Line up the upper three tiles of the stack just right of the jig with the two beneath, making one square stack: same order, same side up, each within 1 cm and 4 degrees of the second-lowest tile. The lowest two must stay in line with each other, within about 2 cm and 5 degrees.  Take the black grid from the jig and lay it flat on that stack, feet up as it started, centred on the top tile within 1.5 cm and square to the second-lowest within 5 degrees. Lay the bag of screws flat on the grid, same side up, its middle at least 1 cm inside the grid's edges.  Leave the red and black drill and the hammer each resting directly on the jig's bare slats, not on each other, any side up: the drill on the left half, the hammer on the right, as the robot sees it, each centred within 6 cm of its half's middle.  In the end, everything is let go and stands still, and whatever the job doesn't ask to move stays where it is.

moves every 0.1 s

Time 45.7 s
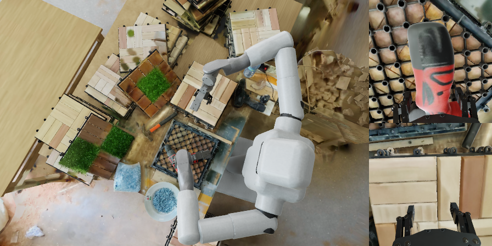C581 R527827333490598482412500547060e607746372 L507857253509600502527500404072e511745185

L501506501
L499502501500499500460
L498500501500499501460
L499500501500500501460
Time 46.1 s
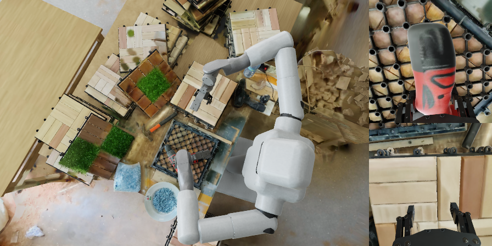C581 R527827333490598482412500547060e607746372 L507858253509600503528500404056e511746185

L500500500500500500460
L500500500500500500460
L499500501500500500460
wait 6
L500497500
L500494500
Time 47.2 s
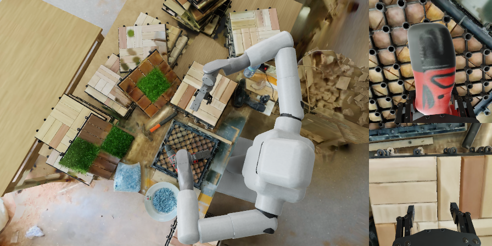C581 R527827333490598482412500547060e607746372 L508858253509600502527500404056e511746185

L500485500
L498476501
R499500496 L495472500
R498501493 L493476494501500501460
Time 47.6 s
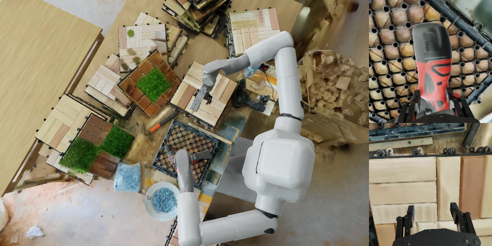C581 R527827333490598482412500547060e607746372 L507851252509600502527500404043e511742183

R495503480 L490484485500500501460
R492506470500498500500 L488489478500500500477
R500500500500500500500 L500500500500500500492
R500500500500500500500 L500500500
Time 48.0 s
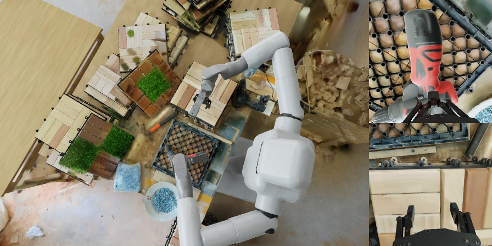C581 R525828328490598482412499547060e603747371 L504847249508600503527500404000e513739178

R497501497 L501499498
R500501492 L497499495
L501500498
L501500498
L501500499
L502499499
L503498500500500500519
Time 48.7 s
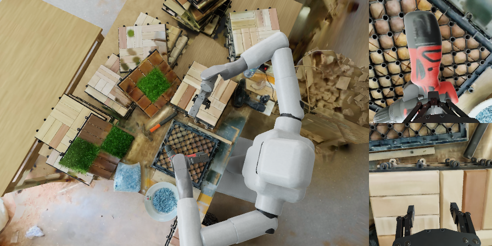C581 R525828326489598482412499547060e602747371 L504846248508600503527500404000e513739178

L504497502500500499519
L506497504500500499534
L506496505500501500522
L506496505500501500532e500493508
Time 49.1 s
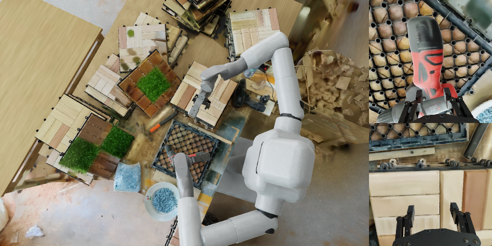C581 R525828326489598482412499547060e602747371 L506845250509600503527500404040e513739179

L506496505499500500522e500492508
L505501503499500500528
L506506503500501500518
L504515502500501500511
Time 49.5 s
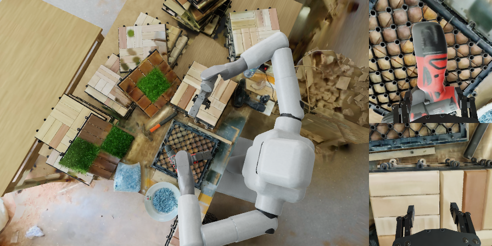C581 R525828326489598482412499547060e602747371 L507846252508600503526501404071e512738181

L503519500
L502517498
L502514499
L501512499
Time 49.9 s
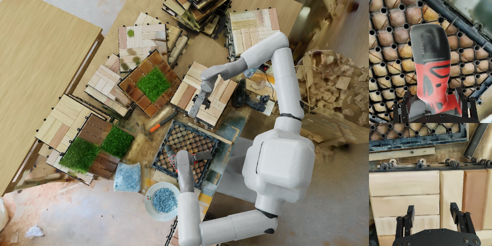C581 R525828326489598482412499547060e602747371 L508852252508600503526500403072e511741183

L501511499
L501509499
L501508498
L501506498e499509498
